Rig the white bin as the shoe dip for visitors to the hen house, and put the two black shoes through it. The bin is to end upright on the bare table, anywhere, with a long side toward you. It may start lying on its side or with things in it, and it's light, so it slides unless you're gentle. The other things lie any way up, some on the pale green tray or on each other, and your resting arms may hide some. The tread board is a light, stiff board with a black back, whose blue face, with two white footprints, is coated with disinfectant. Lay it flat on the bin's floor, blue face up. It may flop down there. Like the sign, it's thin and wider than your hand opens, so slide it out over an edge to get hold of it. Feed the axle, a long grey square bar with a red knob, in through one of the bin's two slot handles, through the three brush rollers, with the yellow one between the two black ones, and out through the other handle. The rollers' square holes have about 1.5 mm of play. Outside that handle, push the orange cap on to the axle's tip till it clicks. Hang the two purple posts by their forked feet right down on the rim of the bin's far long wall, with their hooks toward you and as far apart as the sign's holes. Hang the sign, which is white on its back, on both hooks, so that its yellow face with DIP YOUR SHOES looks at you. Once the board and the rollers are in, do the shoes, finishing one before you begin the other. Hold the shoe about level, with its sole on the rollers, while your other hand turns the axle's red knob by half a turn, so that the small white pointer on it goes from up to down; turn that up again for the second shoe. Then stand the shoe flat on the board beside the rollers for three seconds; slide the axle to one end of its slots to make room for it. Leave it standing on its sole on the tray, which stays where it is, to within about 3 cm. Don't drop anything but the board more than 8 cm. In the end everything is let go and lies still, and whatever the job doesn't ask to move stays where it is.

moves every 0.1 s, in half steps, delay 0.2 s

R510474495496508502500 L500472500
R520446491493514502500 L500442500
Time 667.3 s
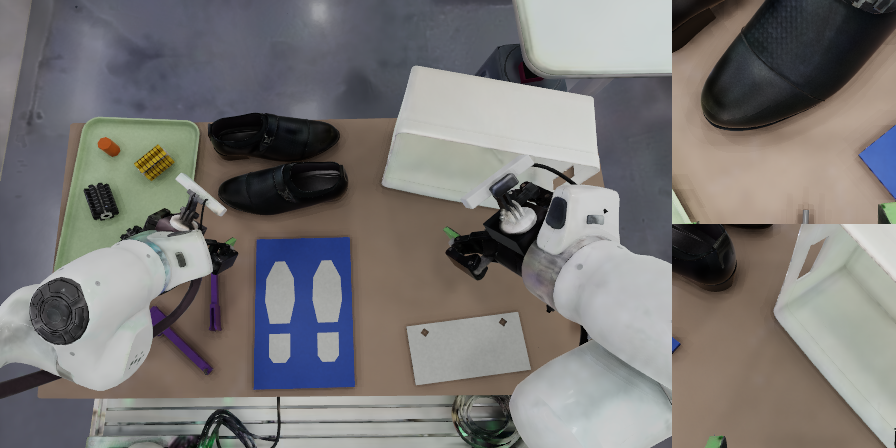C577 R549647289476581554574480564083e612573150 L443686292517588545585510449082e397572171

R532412483489522500500 L498406496497498500500
R536404482487526502500 L497396492497496500500
R539400485487526502500 L495392487496490499500
R539402485487526502500 L494396486494486500500
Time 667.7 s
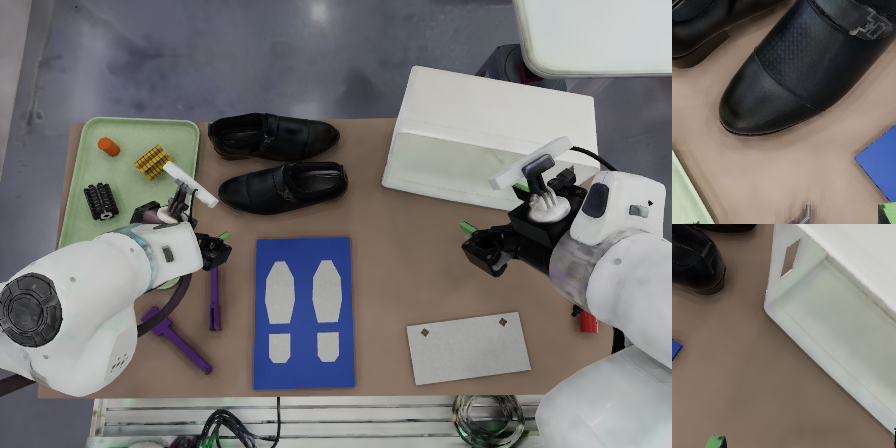C577 R553635287480583552582485555083e612575145 L443672292517588545586509450082e395572164

R538400480484528502500 L491394483493486502500
R536400482484528502500 L491394483492484500500
R536398485486526500500 L488396481493482499500
R536402488487526502500 L488396483493482499500
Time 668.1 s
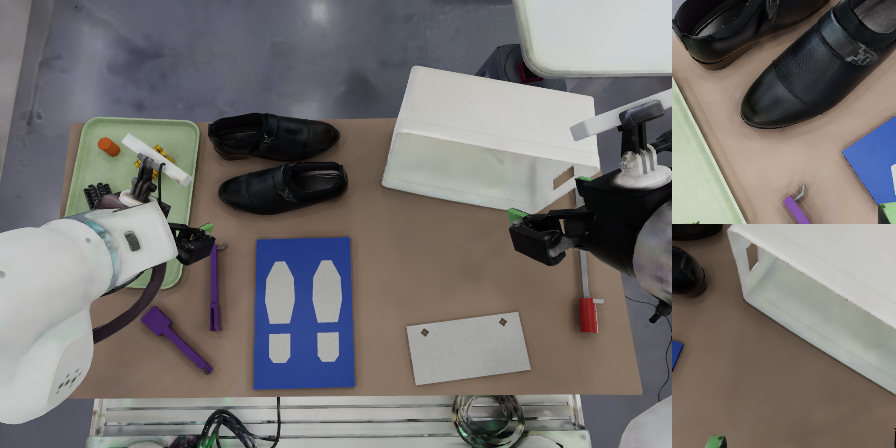C577 R562611283489588546593493536083e609576142 L441647289513589543591506459082e392575150

R535400486486528503500 L490394482494482500500
R538398483484526502500 L491394483492484500500
R536398485484526502500 L490394482492484500500
R535400486486526500500 L488394483492482500500
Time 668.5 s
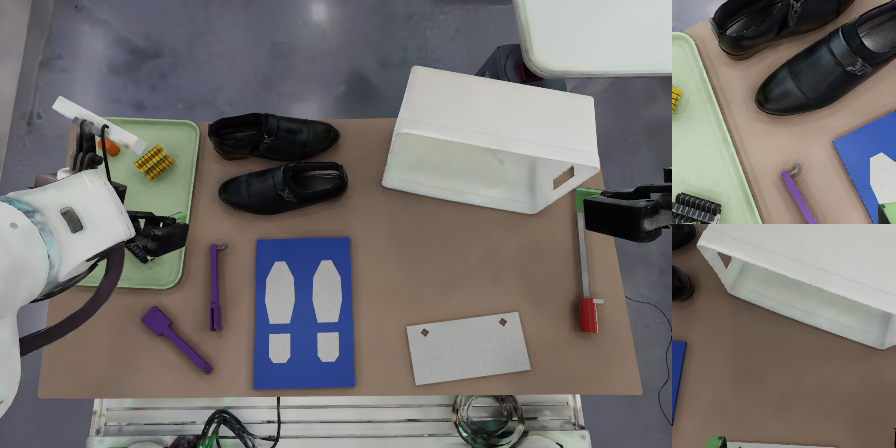C577 R570590280495592539598498518083e605573147 L439625285509591541596504471082e393576146

R529414489489522500500 L490394485493482502500
R524428489490518502500 L492394485493484502500
R513464495494510500500 L493410487493486499500
R504490498 L491424489493488499500
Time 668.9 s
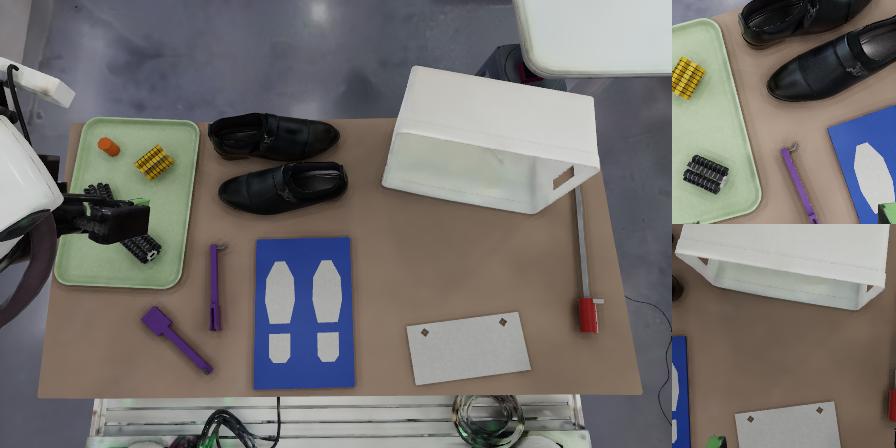C577 R576572277499595532600500502083e602571156 L437602281505593537598502483082e395575148

R499504501 L495432490494488500500
L498458493497492500500
L497456492497492500500
L496456493497492500500
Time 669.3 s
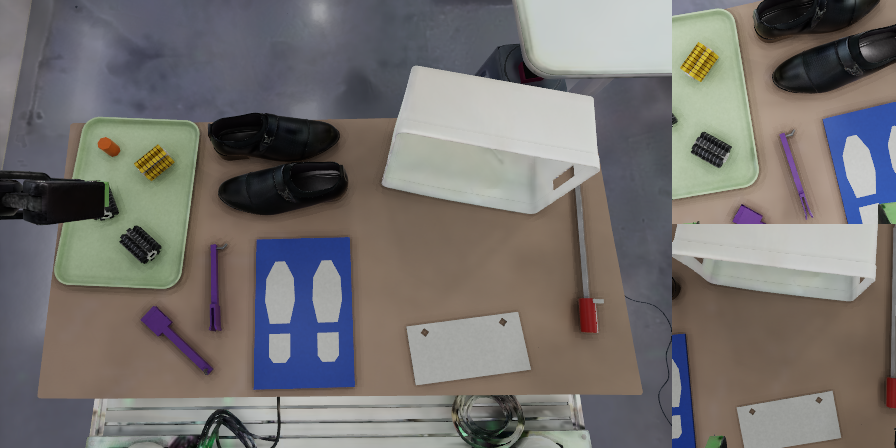C577 R577571277500595531600500501083e601570159 L436588279503594534600501490082e397574153

L496440493496492502500
L496454493496492502500
L497476497
L498480496500496500500
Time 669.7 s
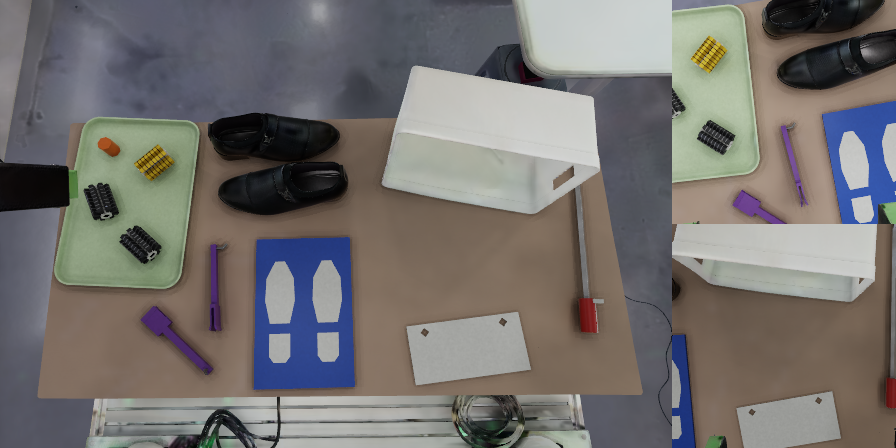C577 R577571277500595531600499500083e601570159 L435579278501595532600500496082e398573156

L498478496
L498478496497496500500
L497482497
L499484499
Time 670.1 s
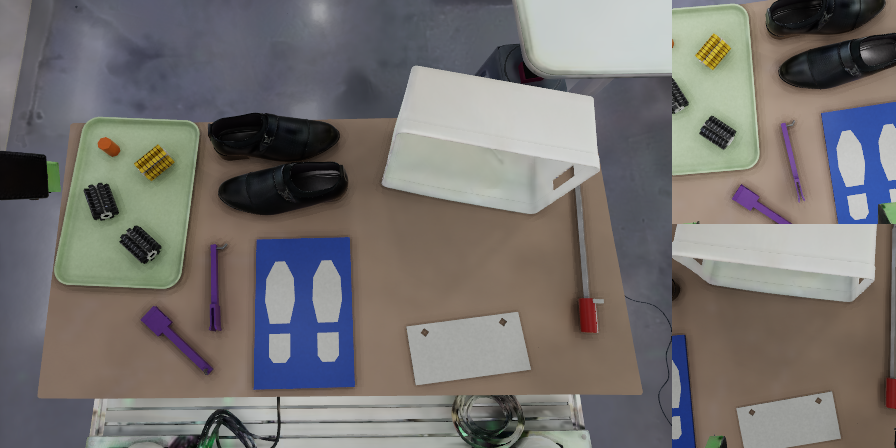C577 R577571277500595531600499500083e601570159 L435575277501595532600500498082e399573159

L500484497500498500500
L498486496
L499486499499496501500
L499492499
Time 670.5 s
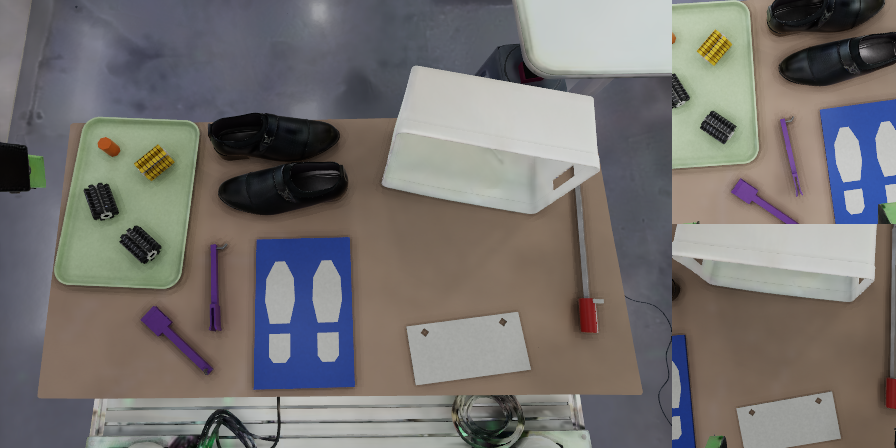C577 R577571277500595531600499500083e601570159 L435572277501595531600499499082e399572161

L500496500
hold
hold
hold
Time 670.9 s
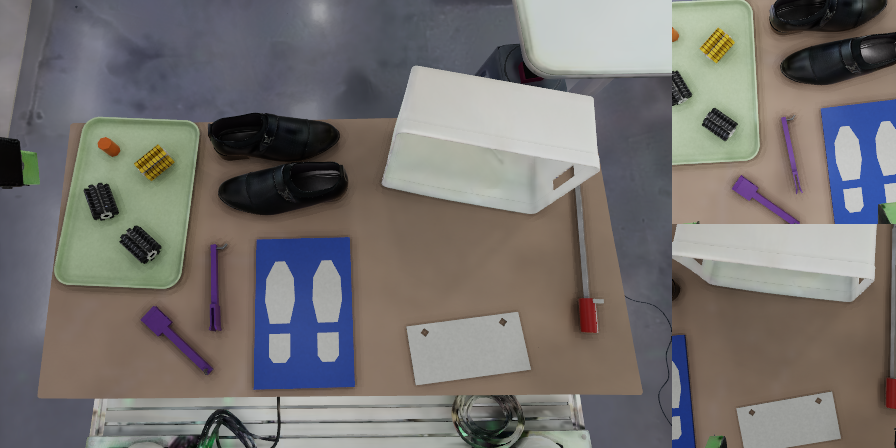C577 R577571277500595531600499500083e601570159 L434571277500595531600500500082e400572162

hold
R475484501501498496460 L514524494
R449468501504494490460 L528550488497500500500
R434466506507490484460 L538566483
R442476512507490481465 L535562483499500499500
R445482514508490480474 L534560485499500499500
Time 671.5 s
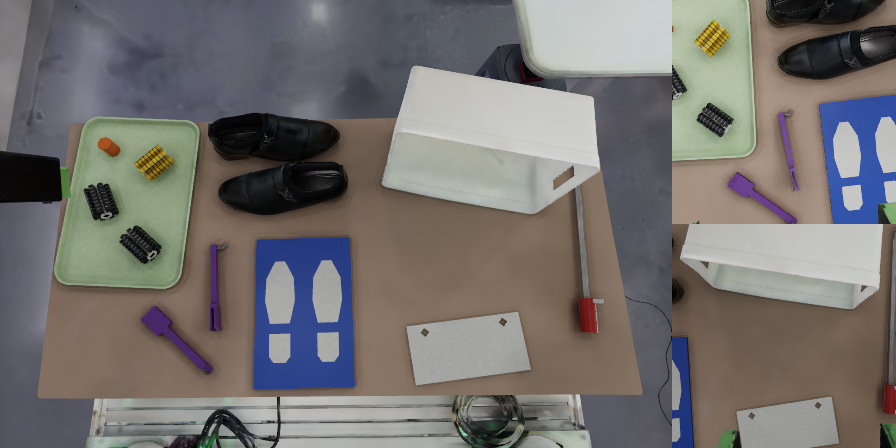C577 R568566277505594534600493505063e599570162 L439579275499596529600501500082e400573159

R465486508504496487483 L522538491
R475498509504496487492 L522538491499500499500
R481504518505490483500 L526546486
R464508521509488479500 L539566482496500499500
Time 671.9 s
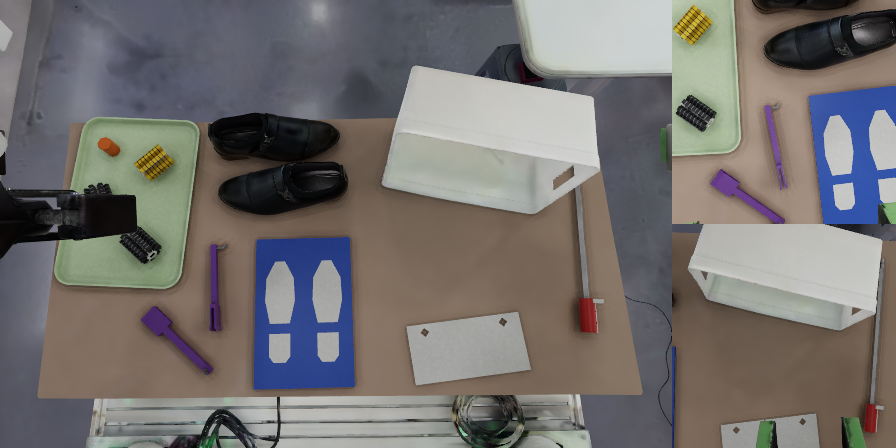C577 R561564279513591539598483509036e597569167 L444588273499596528600501500082e399574155

R478506512505494489500 L525542491
R489510514505494489500 L520534491
R489518520507490484500 L525544488
R482528525509488479500 L539566482499498499500
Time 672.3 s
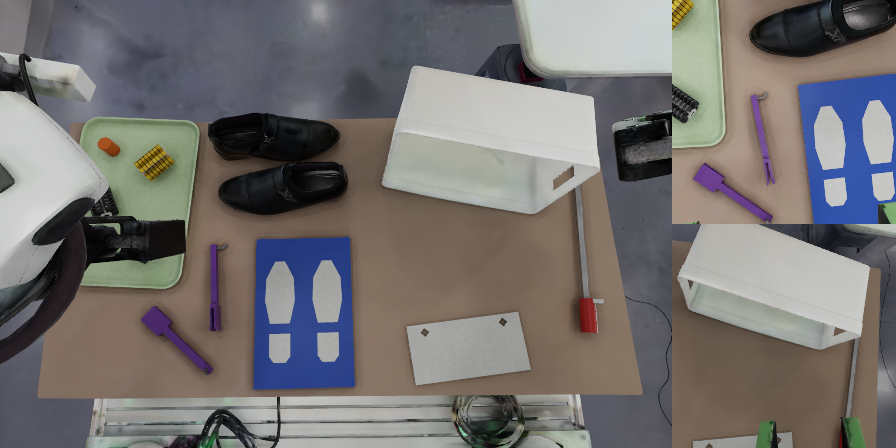C577 R556565283521587544594470515036e596569167 L449598270499597526600500501082e399574152

R490518513507494487500 L525542491
R498518511505494489500 L521534492499500499500
R495526517507490484500 L525544488497500497500
R491542524509488479500 L539566482
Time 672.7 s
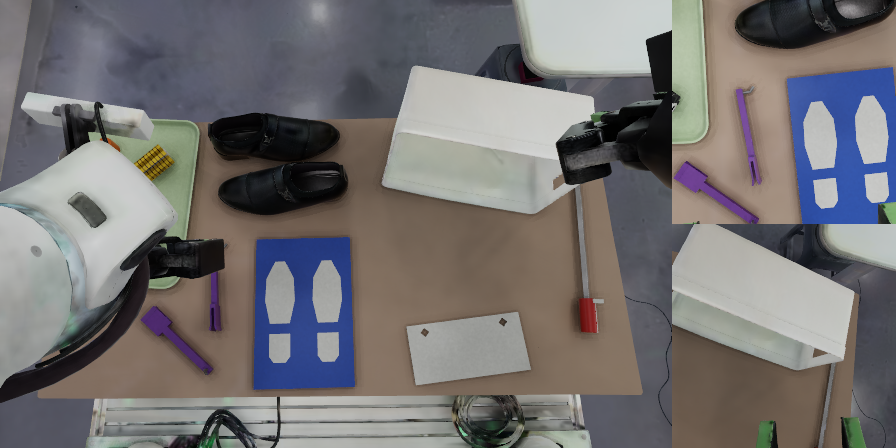C577 R554570286527582550589459519036e595569165 L455608268499597525600500501082e399575149

R495526514507494487500 L524540489
R500524511505494489500 L521534489499500499500
R502532516507490484500 L526544486
R498552523509488479500 L538568483496500499500
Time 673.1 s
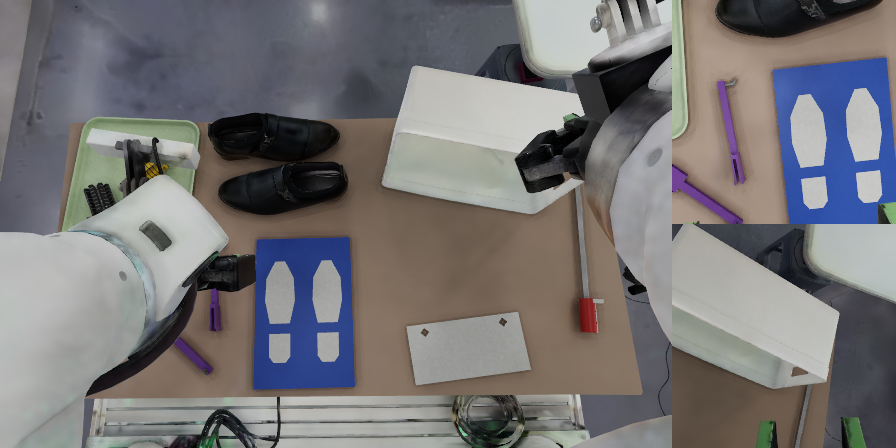C577 R553576290533577555583449522036e596570163 L460617266500597524600500501082e399575149

R498532511507494487500 L527542492
R502528510507494490500 L521534492
R503538514507490484500 L528544488497500500500
R503562520509488479500 L539566482
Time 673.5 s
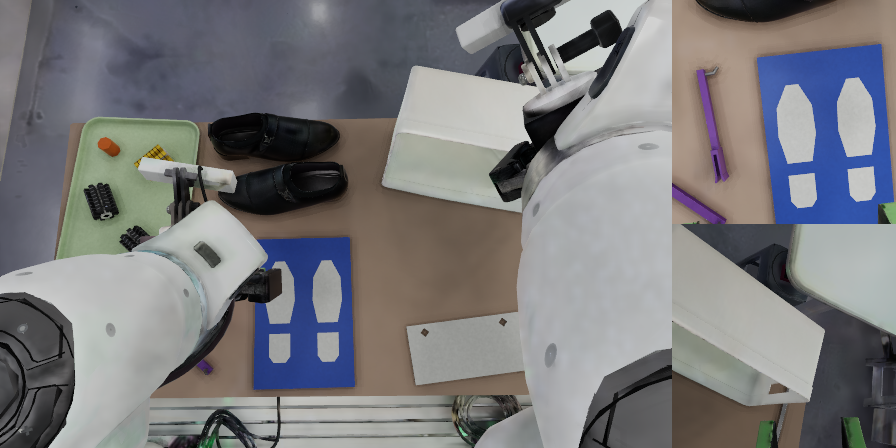C577 R553583293538569561575438524036e596570159 L466627263500598522600500501082e400575149

R500538511507494487500 L525540494
R505532510507494490500 L521534495499498499500
R506542514507490484500 L526546486
R509568520509488479500 L541568483496500499500
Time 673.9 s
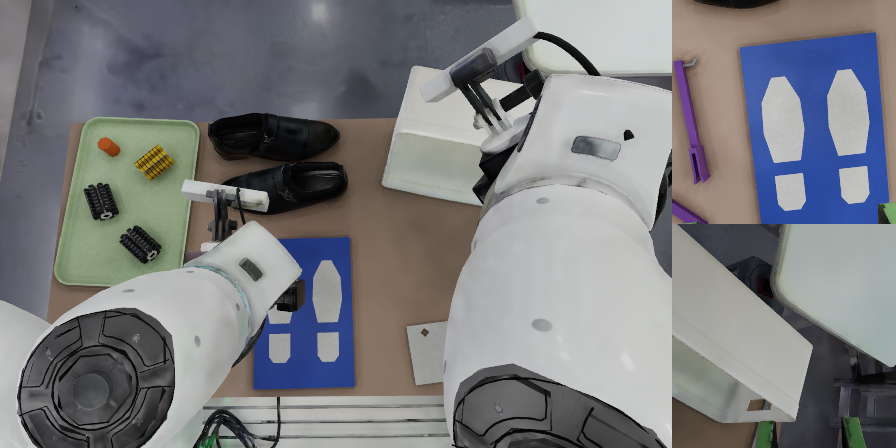C577 R553592296541562567566429525036e596571156 L471637261499598520600501502082e401575150

R505540513508494488500 L525540491
R505534510508494488500 L515522495
R507544513508490483500 L517524494
R512576517509488479500 L525542488499500499500
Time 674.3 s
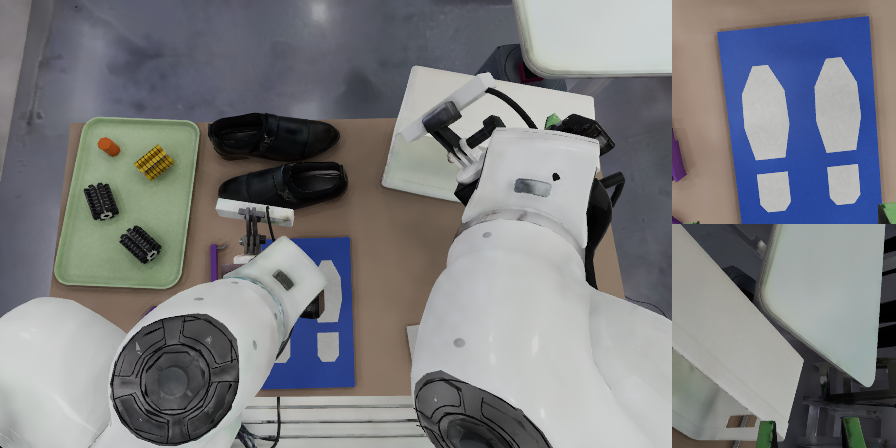C577 R555602299543554572556421525036e596572154 L477646259499598518600500502082e402574153

R509542511507494490500 L517528494
R505532510507494490500 L506506500
R506542511507492484500 L500494500
R512576517509490481500
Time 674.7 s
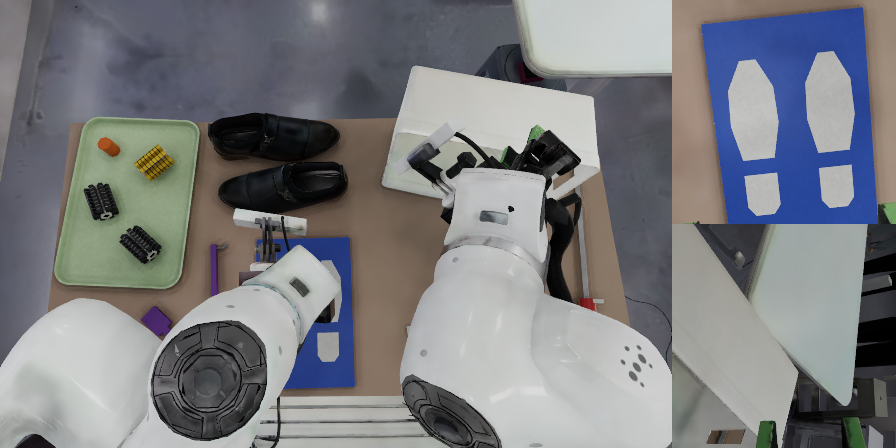C577 R556613301544544578544413525036e595572153 L480652257500598518600500502082e403574154

R506546514508492488500
R503536514508492488500
R506546514508492483500
R510576518509490481500
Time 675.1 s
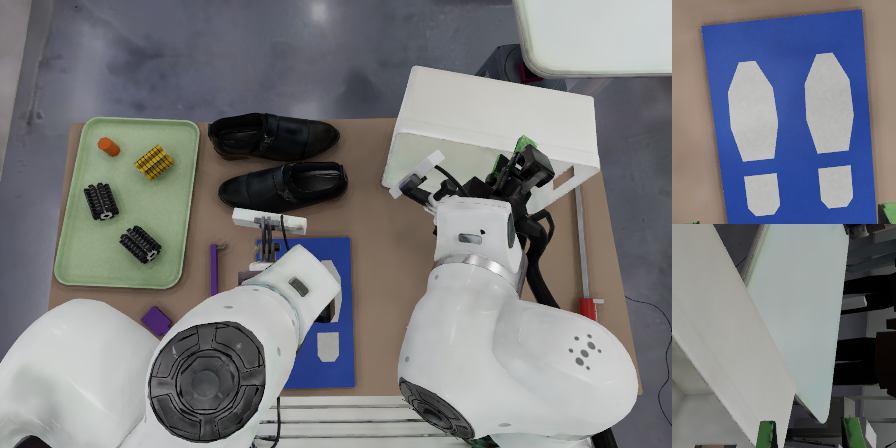C577 R558624303544536582533408523036e593572154 L480652257500598518600500502082e403574154

R505546515507492490500
R502536516507492490500
R503540514507492484500
R509558514507492484500
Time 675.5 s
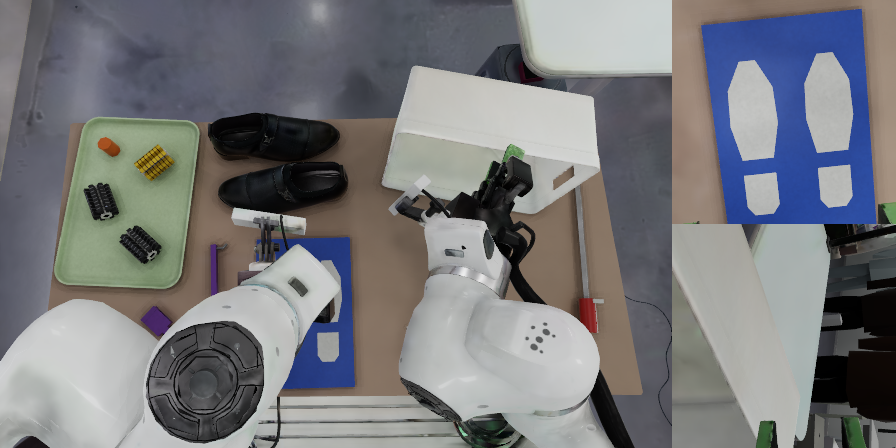C577 R560635306541527587520404520036e590571159 L480652257500598518600500502082e403574154

R505542515508494488500
R499516510505496494500
R500518506504496496500
R502516507503496494500
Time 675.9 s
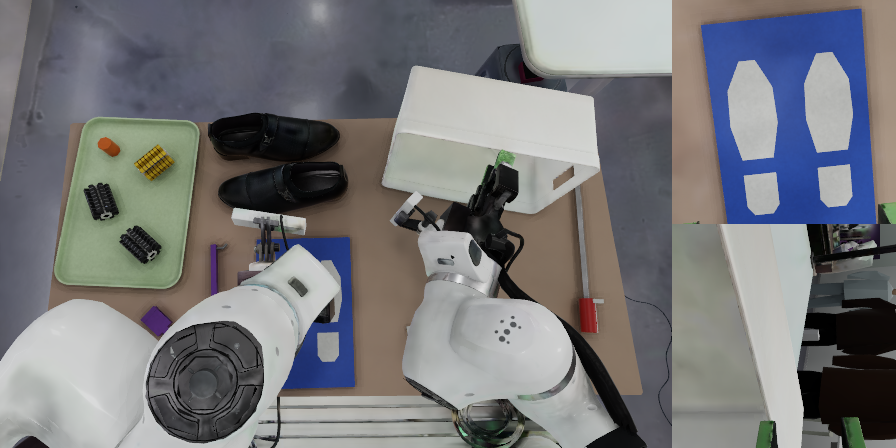C577 R562645308539519590510402517036e589571164 L480652257500598517600500502082e403574154

R502522507505496494500
R500516508504498496500
R499510507
R500510506503498497500
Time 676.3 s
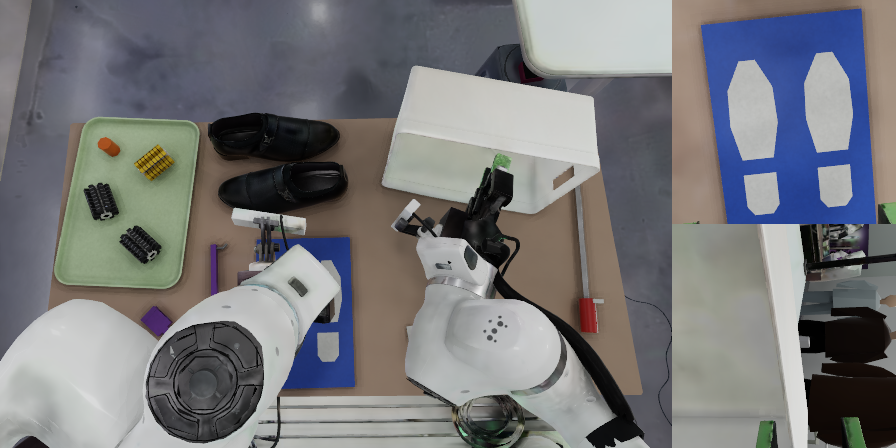C577 R562649309538516591505401515036e588570167 L480652257500598517600500502082e403574154

R499510507504498496500
R500514506504498496500
R500506506
R497500503
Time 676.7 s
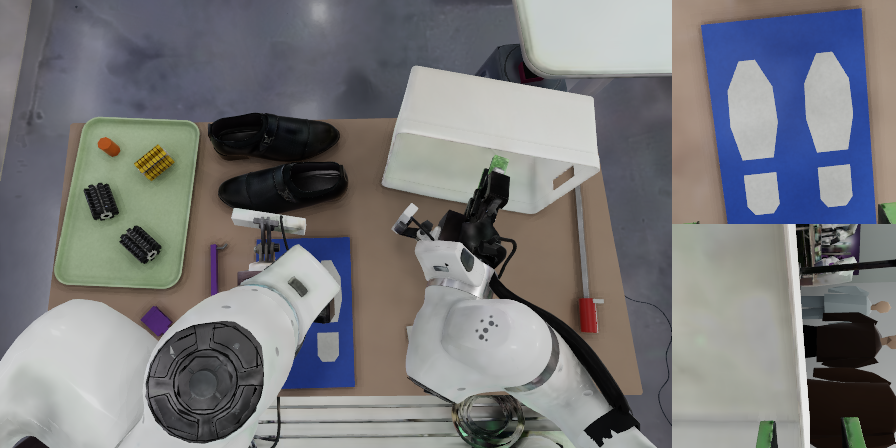C577 R563652309537514592502401514036e588570169 L480652257500598517600500502082e403574154

R497496503
R497496503
R497496503
hold
hold
